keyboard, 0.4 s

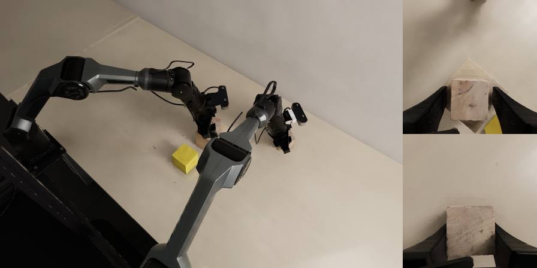R 277 813 538, 40 92 6, 17 -1 -99, 49. L 38 740 543, 41 91 3, 7 0 -100, 65. Camera 837, 0 82 57, 100 0 0

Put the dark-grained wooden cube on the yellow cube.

R> a5 r30 s6 q1 x43 L> a20 r30 w1 q1
